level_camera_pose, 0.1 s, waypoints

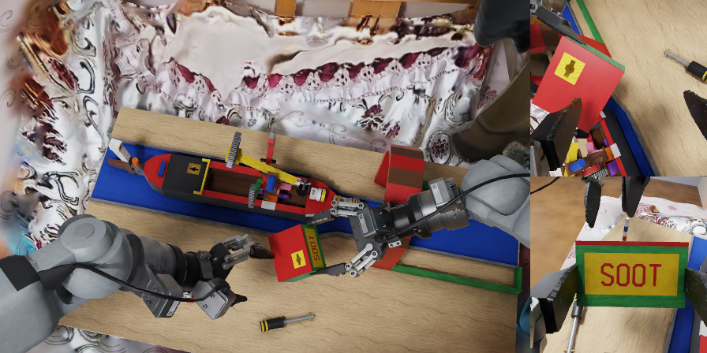R 69 956 293, -90 40 -16, -22 -9 97, 76. L -10 964 251, 68 72 13, -50 59 -64, 82. Camera 1290, 0 92 40, 100 0 0
R517739323410540484478491597076 L497741313568572513450559436082

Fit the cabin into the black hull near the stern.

R517739323410540484479491597035 L500733317564575516437564455082
